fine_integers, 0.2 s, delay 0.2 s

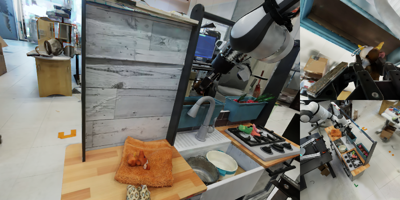R 761 24 336, 41 13 -90, -55 83 -13, 31. Camera 270 496 497, 84 -40 -37, -36 -92 16
76095,2387,33623,-8139,25703,27,3090

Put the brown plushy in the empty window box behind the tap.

76107,7670,31749,-7070,25797,24,17
